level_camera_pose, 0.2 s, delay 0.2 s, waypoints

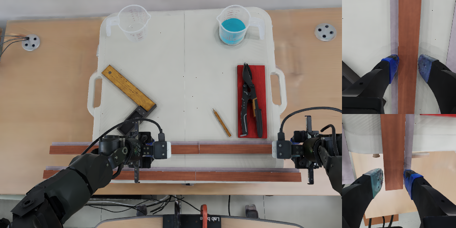R 268 870 141, -18 97 17, 2 -17 98, 25. L -116 871 144, 35 92 16, -1 17 -98, 25. Camera 887, -7 96 27, 100 7 0
R567717285482597517502483598025 L471718286535592516499517402025

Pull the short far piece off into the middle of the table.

R571718285483597517502483599000 L471718286535592516498517402000
